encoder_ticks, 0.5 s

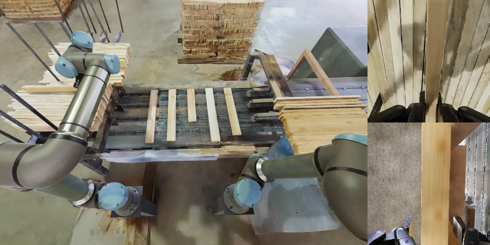R joints -36 -70 96 -26 -37 -270, 82 -785 306, 100 1 0, 0 0 -100, 56. L joints 84 -88 84 -83 -59 -96, 520 532 397, 0 52 -86, -100 0 0, 13. Camera -119 -33 1041, 53 1 -85, -2 -100 -2
1634,1252,3143,1751,1627,-1021,56,3008,1051,2999,1100,1373,959,13

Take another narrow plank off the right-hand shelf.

1634,1247,3146,1753,1631,-1021,0,3008,1050,3001,1098,1374,959,26
